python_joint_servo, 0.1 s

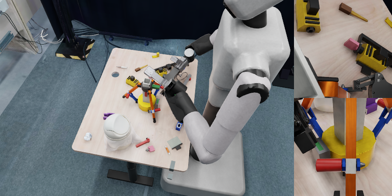R joints -15 38 -22 -64 22 -36 44, 290 -190 47, 49 79 -35, 84 -54 -2, 21. L joints -12 18 62 -99 -73 40 34, 272 -125 112, 20 -59 -78, -47 -76 45, 24. Camera 214 696 1121, 11 -59 -80, -98 -19 0
right.servo_j([-0.268, 0.656, -0.376, -1.112, 0.392, -0.620, 0.763])
right.gripper.move(0.021)
left.servo_j([-0.205, 0.310, 1.082, -1.736, -1.272, 0.697, 0.590])
left.gripper.move(0.024)

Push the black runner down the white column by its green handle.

left.servo_j([-0.202, 0.312, 1.081, -1.739, -1.275, 0.700, 0.595])
